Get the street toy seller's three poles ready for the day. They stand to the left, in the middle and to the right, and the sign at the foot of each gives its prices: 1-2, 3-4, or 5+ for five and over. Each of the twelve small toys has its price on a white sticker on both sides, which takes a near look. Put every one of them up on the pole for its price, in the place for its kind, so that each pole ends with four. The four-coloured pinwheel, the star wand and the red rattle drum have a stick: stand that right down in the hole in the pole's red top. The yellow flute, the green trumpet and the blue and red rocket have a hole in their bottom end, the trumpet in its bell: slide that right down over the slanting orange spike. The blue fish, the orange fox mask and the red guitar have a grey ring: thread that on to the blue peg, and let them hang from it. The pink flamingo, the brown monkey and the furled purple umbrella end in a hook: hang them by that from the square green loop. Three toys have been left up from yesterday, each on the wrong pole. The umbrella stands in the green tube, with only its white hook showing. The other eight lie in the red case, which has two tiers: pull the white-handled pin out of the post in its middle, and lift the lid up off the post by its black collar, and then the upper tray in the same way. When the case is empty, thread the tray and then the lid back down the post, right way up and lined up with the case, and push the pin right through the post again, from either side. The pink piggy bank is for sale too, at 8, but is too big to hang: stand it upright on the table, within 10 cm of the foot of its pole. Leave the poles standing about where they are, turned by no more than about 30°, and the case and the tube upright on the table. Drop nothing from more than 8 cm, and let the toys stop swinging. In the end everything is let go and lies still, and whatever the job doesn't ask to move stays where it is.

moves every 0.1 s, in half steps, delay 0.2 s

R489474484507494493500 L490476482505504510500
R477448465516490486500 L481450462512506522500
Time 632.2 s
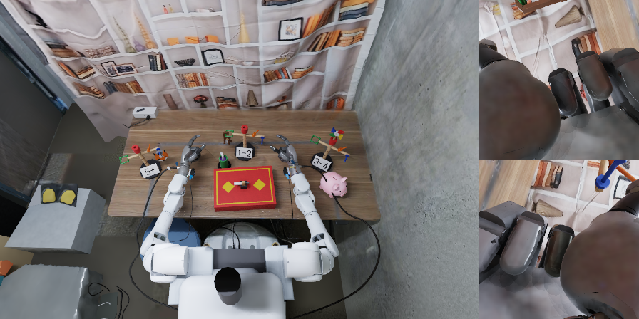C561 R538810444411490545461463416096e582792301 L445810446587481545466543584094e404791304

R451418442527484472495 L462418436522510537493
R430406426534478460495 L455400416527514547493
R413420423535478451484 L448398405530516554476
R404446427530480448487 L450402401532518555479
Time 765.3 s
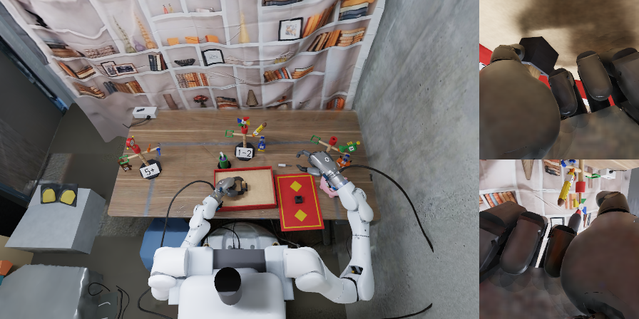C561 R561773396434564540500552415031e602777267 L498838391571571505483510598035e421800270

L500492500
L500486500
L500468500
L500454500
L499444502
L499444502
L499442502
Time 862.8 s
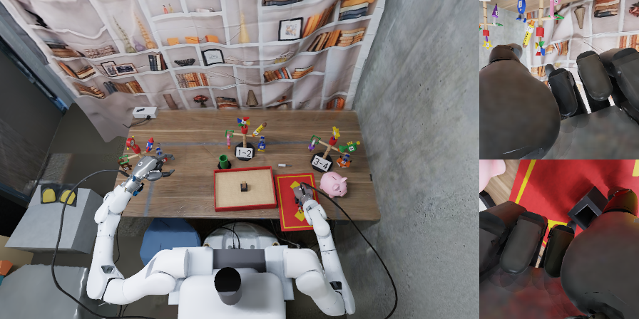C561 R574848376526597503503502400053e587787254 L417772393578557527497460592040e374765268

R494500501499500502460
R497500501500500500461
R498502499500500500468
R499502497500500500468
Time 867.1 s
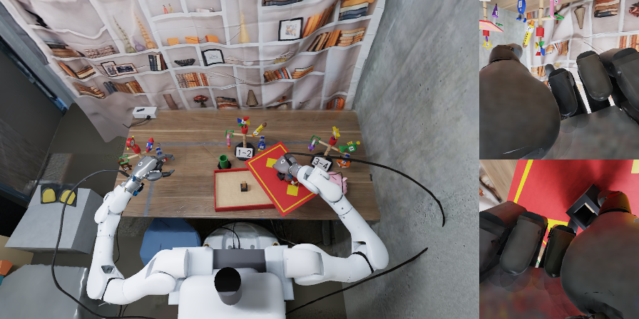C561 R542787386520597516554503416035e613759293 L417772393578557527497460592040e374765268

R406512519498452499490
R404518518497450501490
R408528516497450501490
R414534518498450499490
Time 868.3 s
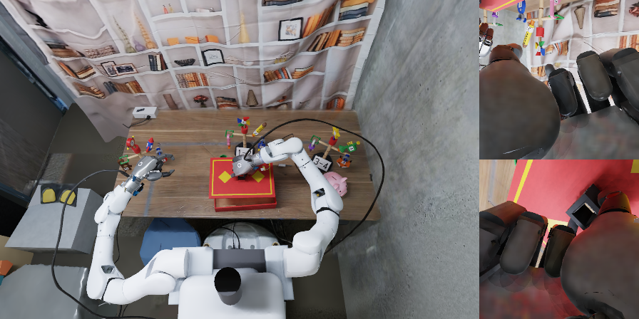C561 R497807394498596526600502500035e583762341 L417772393578557527497460592040e374765268

R512512496
R500506493
R498502496
hold
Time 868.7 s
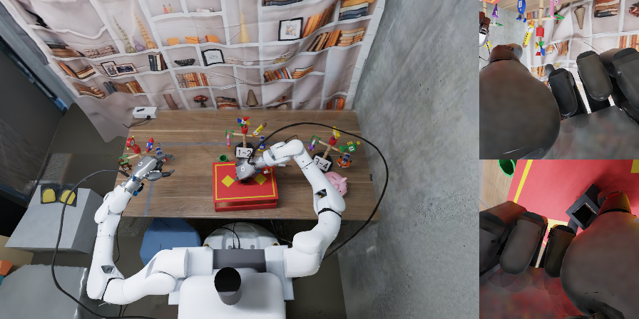C561 R500812393496597525600503503035e585762340 L417772393578557527497460592040e374765268

hold
R498510499
R498518499498500499490
R498514496e511486502
R499512497e518478502
R503514499
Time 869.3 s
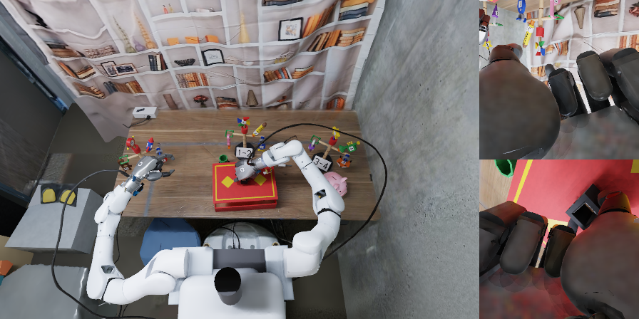C561 R499814393496597524600503503035e585762340 L417772393578557527497460592040e374765268

R499516497
R499516497
R498516499e513482501
R498516499e517474503
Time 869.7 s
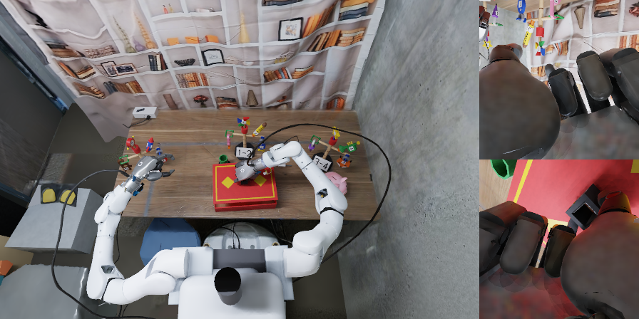C561 R500816393497597525600503503035e587759340 L417772393578557527497460592040e374765268

R503510499
R502508497
R501506498
R501506498
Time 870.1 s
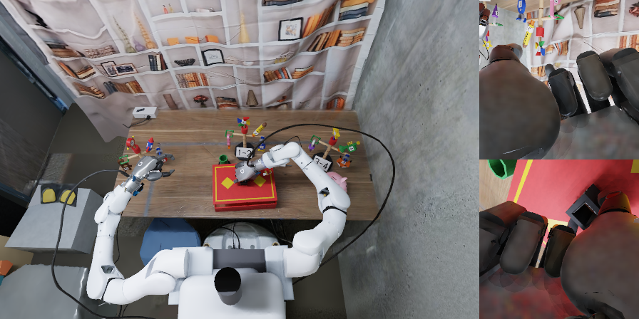C561 R499818393496597524600503503035e588757340 L417772393578557527497460592040e374765268

hold
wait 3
R500518500
R500532500
R498526499
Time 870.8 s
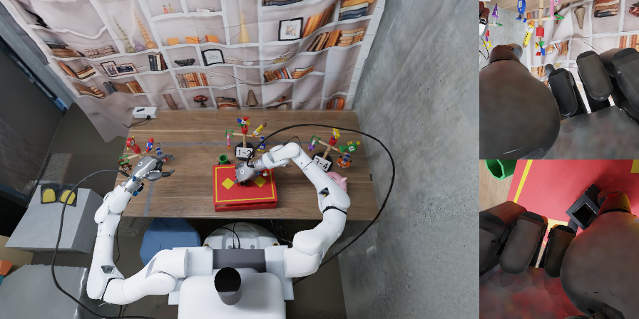C561 R500819393497597525600503503035e588757340 L417772393578557527497460592040e374765268

R498520499e509488501
R499518502e511484502
R501522498
R501520498
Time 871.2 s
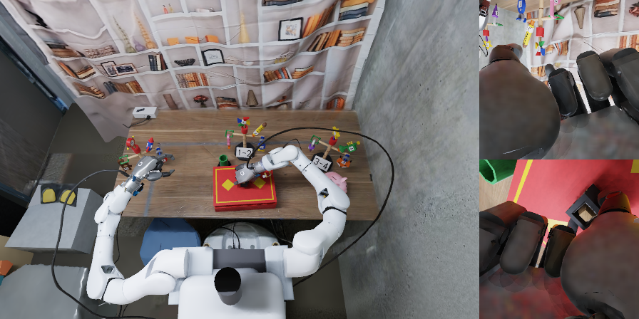C561 R499824393496597524600503503035e588758340 L417772393578557527497460592040e374765268

R500516500
R498514499
R498514499e505490503
R498516499e505486503
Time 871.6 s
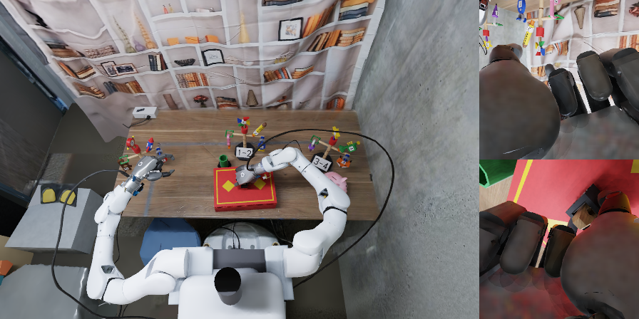C561 R500828393497597525600503503035e589757340 L417772393578557527497460592040e374765268

R503510499
R501504498
hold
hold
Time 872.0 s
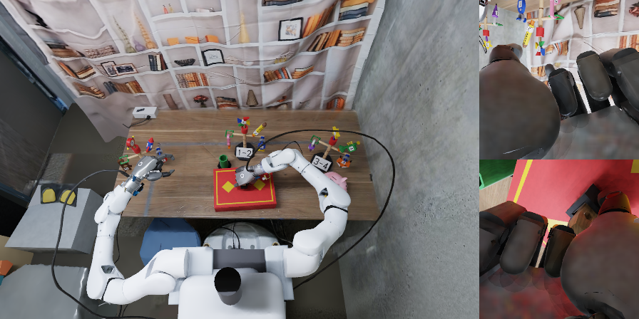C561 R499830392497597524600503503035e589756340 L417772393578557527497460592040e374765268

hold
R503500502501502498518
R505500503501502498518
R503500502500500500516
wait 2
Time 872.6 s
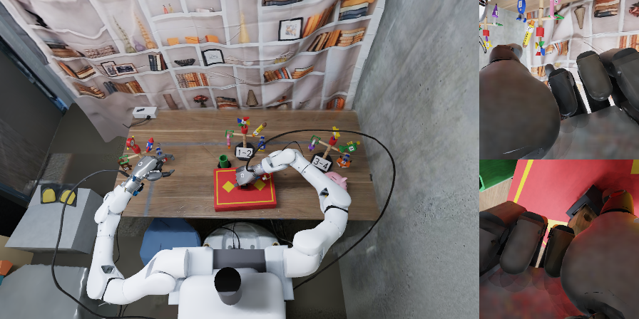C561 R500830393497597525600502502046e589756340 L417772393578557527497460592040e374765268

hold
hold
R499484497
R500468493
R502436489
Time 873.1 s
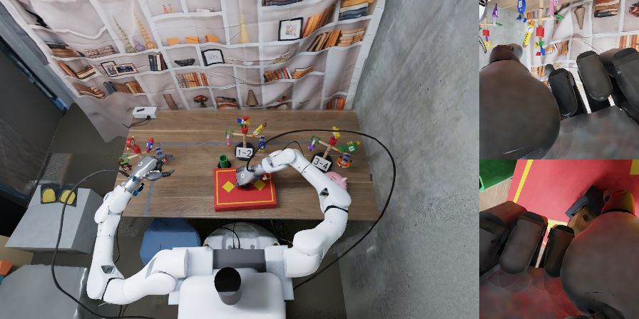C561 R500830393497597524600502502047e590755340 L417772393578557527497460592040e374765268

R505416489502502501500
R530428516496524507496
R556452542487544513500e555472461
R579490555484556514500
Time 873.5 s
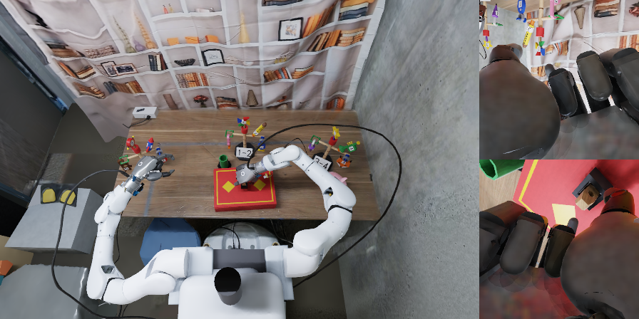C561 R501818390496597523600504499047e594752338 L417772393578557527497460592040e374765268

R573514552483556516500
R572530544482556515495
R571532549481556516495
R575536551482556517500
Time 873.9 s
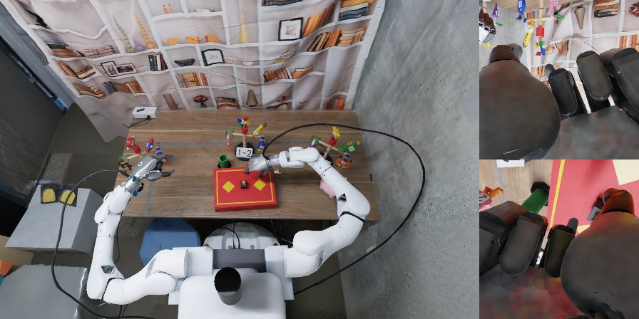C561 R514815400493599514592512462044e603749329 L417772393578557527497460592040e374765268

R575540551483558516500
R574544548482558515500
R572544547481556516500
R574546548482556517500
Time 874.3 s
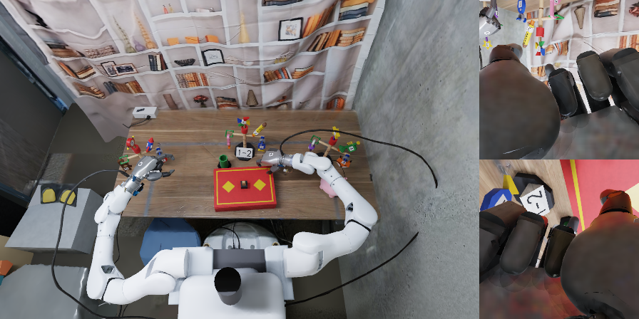C561 R528822411485599506567515427040e608751321 L417772393578557527497460592040e374765268

R578546548482556515500
R575548546482556515500
R574548548483556516500e493530484
R565544543484550514500e490532489
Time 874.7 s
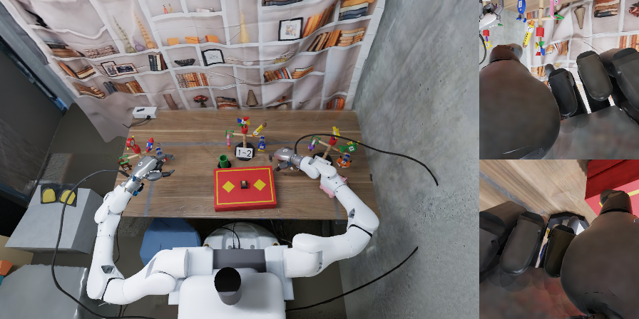C561 R541830421474597501532510406040e609754316 L417772393578557527497460592040e374765268

R555536536485544512500
R540522527490530508500
R524516517494518506500
R511506509498508503500
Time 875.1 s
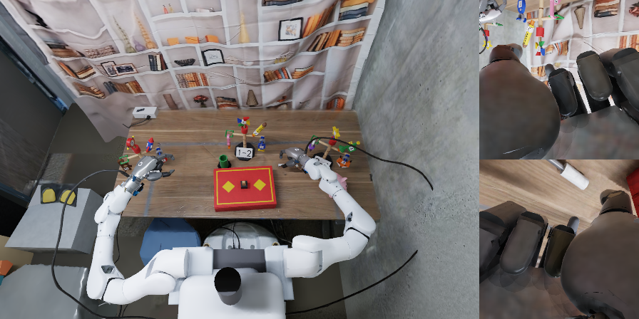C561 R553838429466594501499501400040e608758314 L417772393578557527497460592040e374765268

R505502503
hold
hold
hold
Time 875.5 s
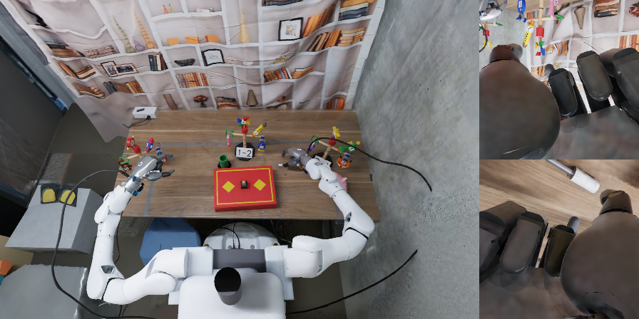C561 R555839430464593502494499400040e607760315 L417772393578557527497460592040e374765268

hold
R497520501
R494538501
R492540498
R494536494
R497530498
R495528497
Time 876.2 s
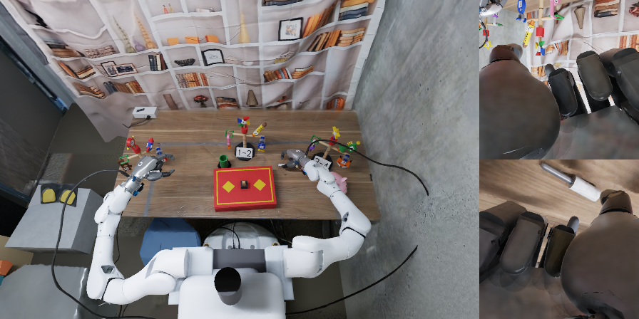C561 R554844431464593502493500400040e605762316 L417772393578557527497460592040e374765268

R495526497
R497516498
R498514496
R497516498
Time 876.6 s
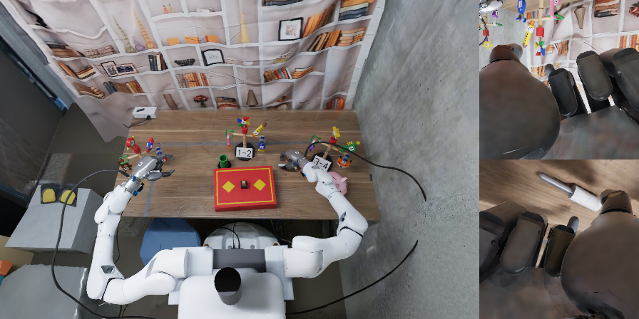C561 R553849431464593502493500400040e603764317 L417772393578557527497460592040e374765268

R495520497
R496514495
R497508498500498500480
R494504501500498500480
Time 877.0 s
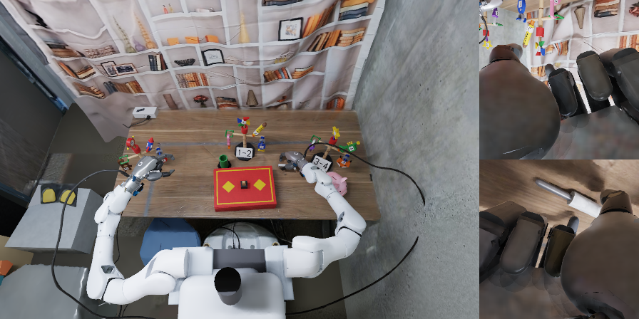C561 R553851431464593502493500400040e602765317 L417772393578557527497460592039e374765268

R494504501500498500475
R497502501500500500483
R498502499498500499490
R498502499498500499490
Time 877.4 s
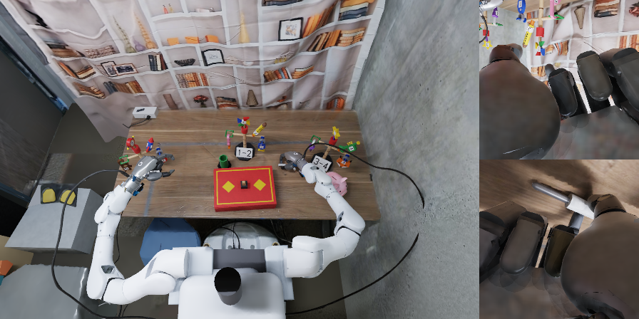C561 R552852431463593502494500400013e602766318 L417772393578557527497460592039e374765268

R497500498500498500490
hold
hold
hold
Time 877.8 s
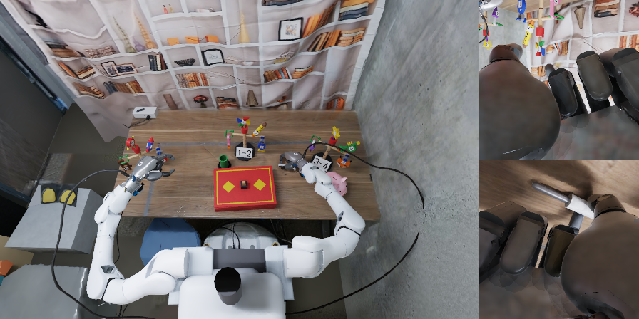C561 R552852431463593502494499400013e602766318 L417772393578557527497460592039e374765268

hold
R502494501
R500486500
R500468500
R501454503
R500452504
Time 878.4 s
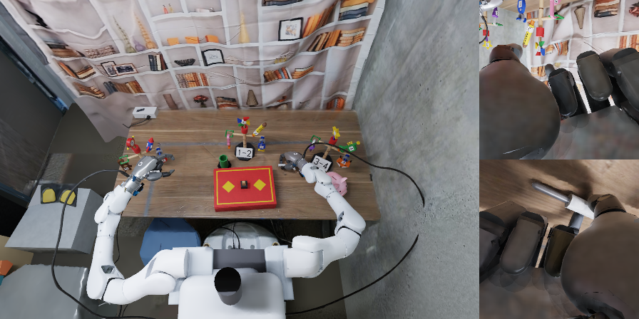C561 R552850431464593501494499400013e603765317 L417772393578557527497460592039e374765268

R498454503
R496466502
R498476503
R497488501
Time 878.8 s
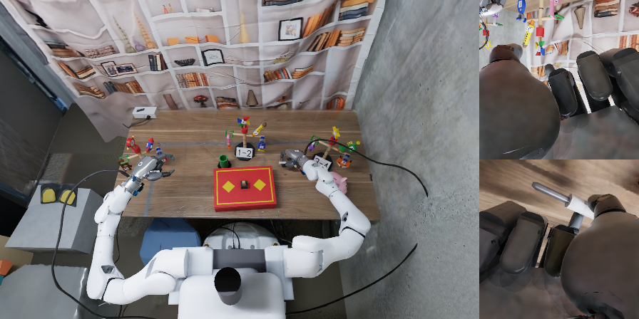C561 R552843431464593501494499400013e605762316 L417772393578557527497460592039e374765268

R502492501
R502494501
R502496501
hold
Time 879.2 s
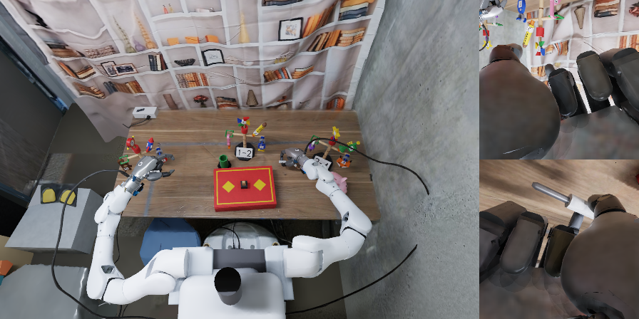C561 R552841431464593501494499400013e606761316 L417772393578557527497460592039e374765268

hold
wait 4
R504472490496496491490
R510444480492492483490
R469410478493488477490
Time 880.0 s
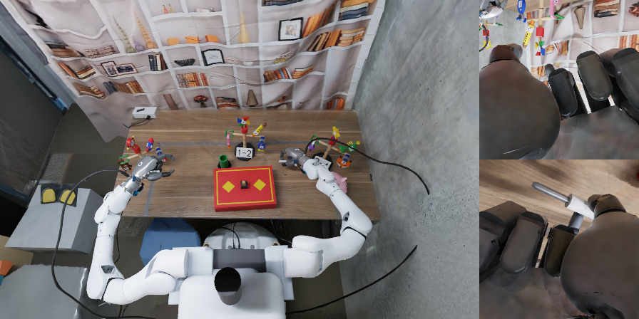C561 R553840430465594500495498400013e606760316 L417772393578557527497460592039e374765268

R425400473492484474490
R375416470495482481490
R365438475498488485490
R356468467498490492490
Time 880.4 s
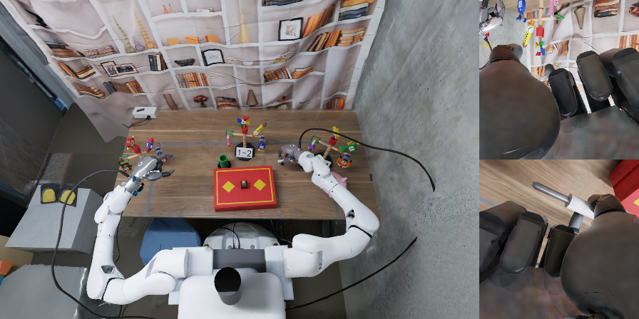C561 R546826425481598492501492400013e609754317 L417772393578557527497460592039e374765268

R357478466499492494490
R363490463500494496490
R360496461
R363506451501498503490
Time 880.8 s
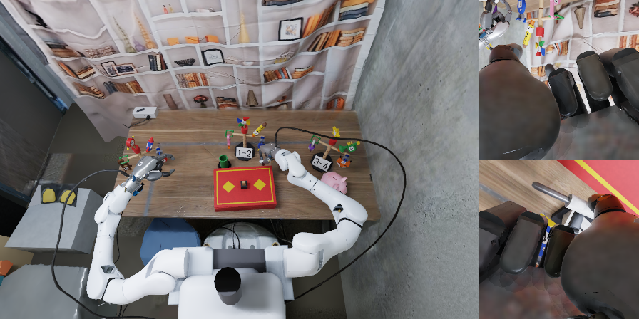C561 R519819419488599490506491401013e601758327 L417772393578557527497460592039e374765268

R368512444503500507490
R377520429505502510490e436560505
R384528417506502513490
R413536404505504515490
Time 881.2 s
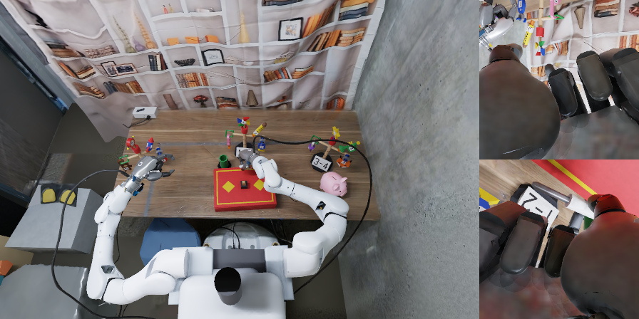C561 R493818411485599493506494400013e588766333 L417772393578557527497460592039e374765268

R441536405506506518490
R471530426503506514490
R482520445501504510490
R494506475
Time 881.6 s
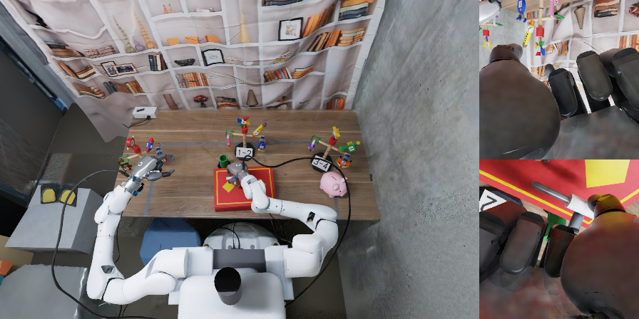C561 R478824396475597499502500400013e581778328 L417772393578557527497460592039e374765268

R497504489e497514482
Re497510489
hold
hold
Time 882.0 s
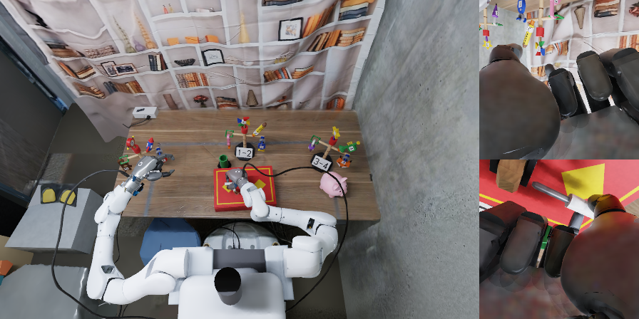C561 R477825390472596500501501400013e581781323 L417772393578557527497460592039e374765268

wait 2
R508498502
R513498501
R513498501499500502490
R510500499
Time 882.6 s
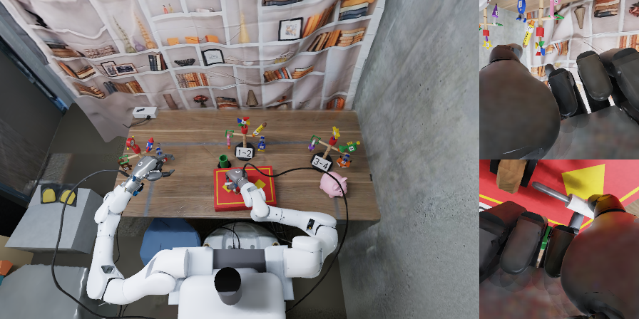C561 R477825391472596500501501400013e582782322 L417772393578557527497460592039e374765268

R513500501
R513500501
R512498500e506508483
R507498500e502508485
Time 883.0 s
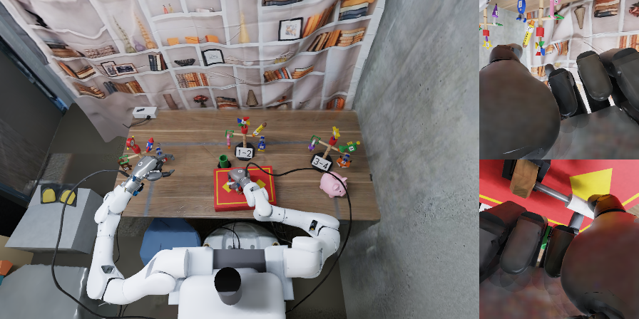C561 R480825391471596500501500400013e584782320 L417772393578557527497460592039e374765268

R504500500
hold
hold
R512500500
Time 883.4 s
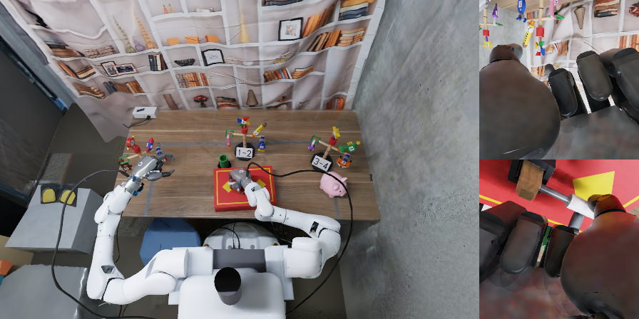C561 R481825391471596500501500400013e585782318 L417772393578557527497460592039e374765268

R522500502
R527500502
R521500501
R518500502
R509500501
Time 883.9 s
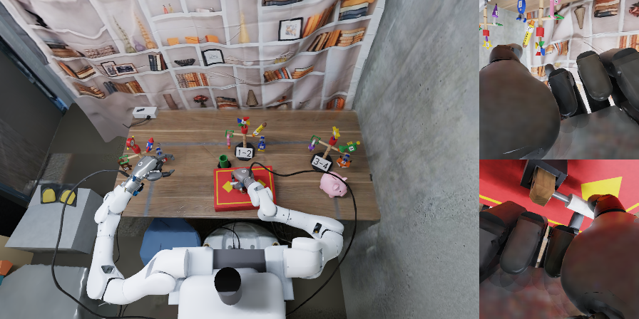C561 R485825391471596500501500400013e587781317 L417772393578557527497460592039e374765268

R511500502
R513500501501500503490
R518500502
R516500501
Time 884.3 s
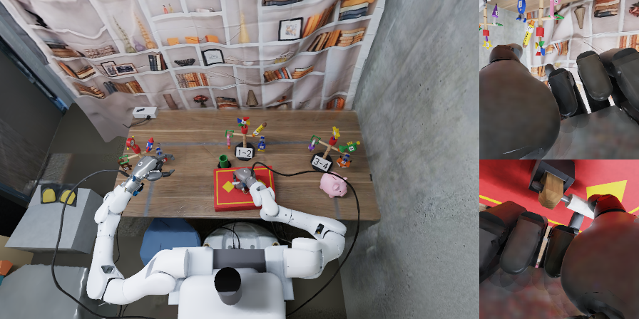C561 R487825391471596500501500400013e589781315 L417772393578557527497460592039e374765268

R509500501
hold
hold
hold
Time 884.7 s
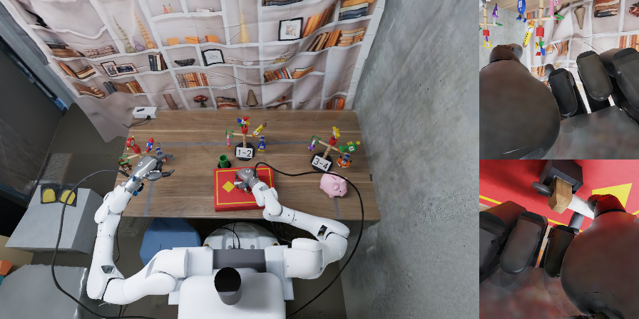C561 R489825391470595500501500400013e592780313 L417772393578557527497460592039e374765268

R501502498500500500518
R504502498500500500518
R504502498500500500513
hold
hold
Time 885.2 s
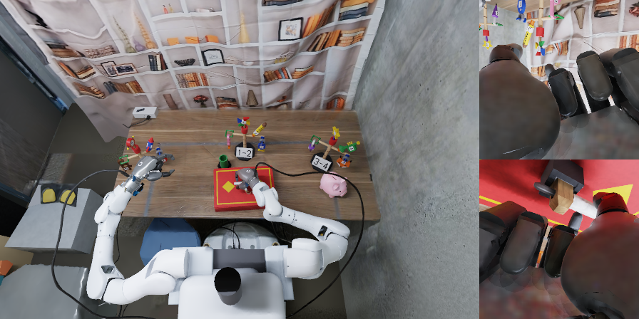C561 R489825391470595500501501400025e592780313 L417772393578557527497460592039e374765268

hold
R503484499
R508468498
R518440504502500504500
R524420507503500507500
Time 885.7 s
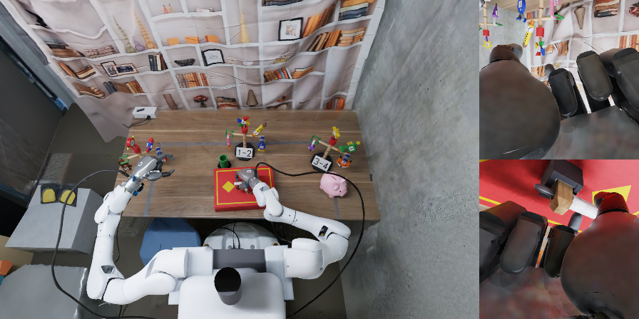C561 R490824391470595500501500400026e593779313 L417772393578557527497460592039e374765268

R570432508515496498500
R613452504525490490500
R637478495524490480500
R632482492527488475500
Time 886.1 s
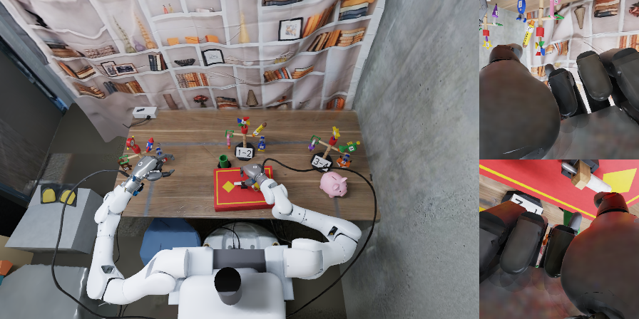C561 R500812391470595505504506400026e602770309 L417772393578557527497460592039e374765268

R612488489525490475500
R597496487519490477500
R574498487516492482500
R574496491516494482500e503502408
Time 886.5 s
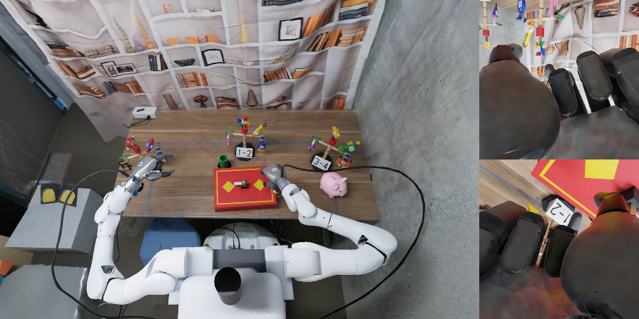C561 R525810390485597519513521403026e618745294 L417772393578557527497460592039e374765268

R602494495520492475500e497532371
R629498488523492470500e491544347
R672508484527494460500e485532333
R689514480527496456500
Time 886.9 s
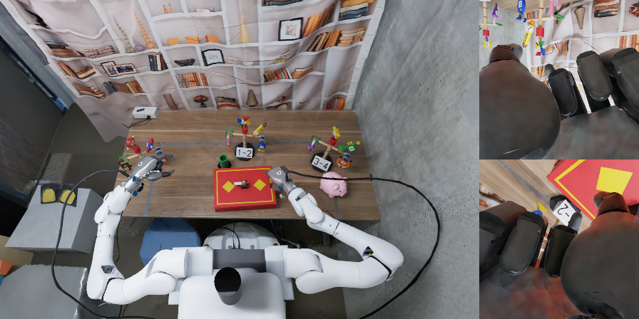C561 R534809388492595529522530407026e618745280 L417772393578557527497460592039e374765268

R671514478525494459500
R651510480527490460500
R651516476525490459500
R648520474523492458500
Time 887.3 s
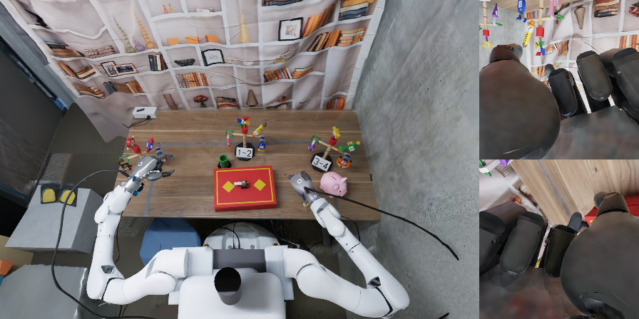C561 R565811385516586549539540417026e615747254 L417772393578557527497460592039e374765268

R646522473525492456500
R645526470526490455500e479508459
R627530470521492459500e482514472
R604534472516494463500
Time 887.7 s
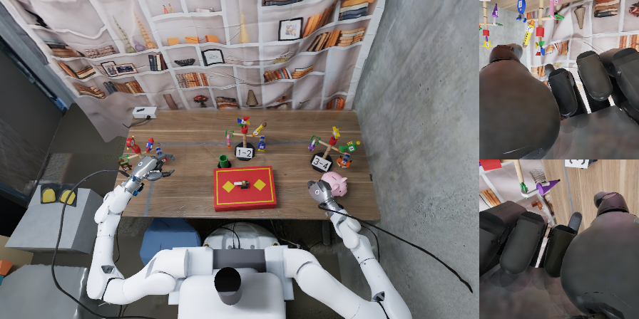C561 R593813380534566567559540430026e611745243 L417772393578557527497460592039e374765268

R558528482510494473500
R531526484504498482500
R508512491502500492500
R503506495
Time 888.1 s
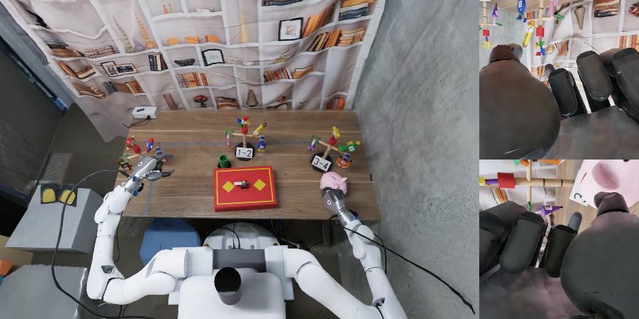C561 R611818376544549575571532437026e609747240 L417772393578557527497460592039e374765268

hold
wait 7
R511512516
R520520529500502500500
R516516527
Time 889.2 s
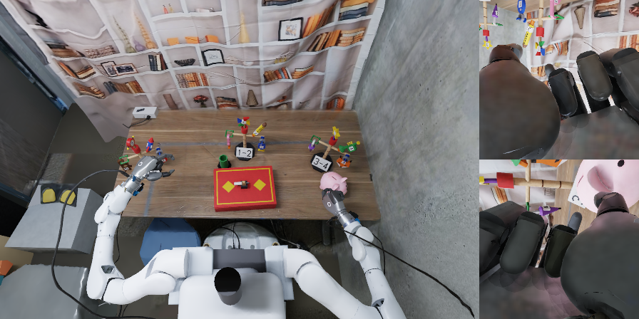C561 R612820376546548575571531437026e609748240 L417772393578557527497460592039e374765268

R513514520
R512514519
R510512518
R507510516
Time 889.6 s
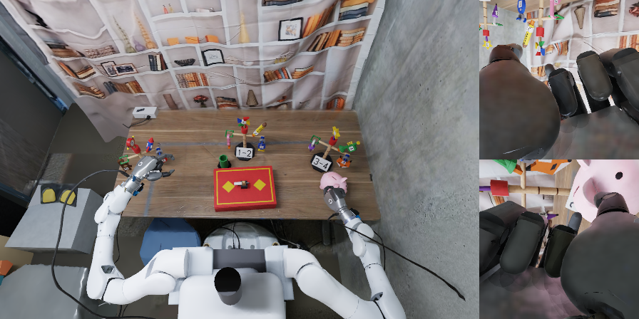C561 R615823380546548574571531436026e610750244 L417772393578557527497460592039e374765268

R503506511
R504506509
R505506510
R506506513
